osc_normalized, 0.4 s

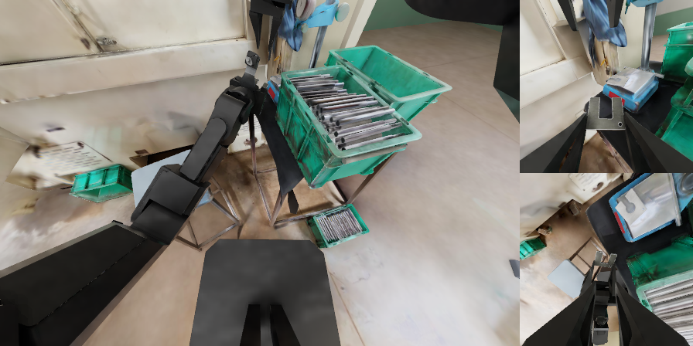R 705 22 193, 4 11 -99, -19 -98 -12, 27. L 684 43 88, 92 -33 -20, -37 -91 -19, 49. Base. Camera 219 29 352, 50 0 -86, 1 -100 1

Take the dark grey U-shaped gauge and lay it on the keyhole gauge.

[-0.187, -0.171, 0.096, -0.065, 0.059, 0.193, 0.46, 0.049, -0.058, -0.002, 0.009, 0.124, -0.249, 0.87, 0.000, 0.000, -0.003]
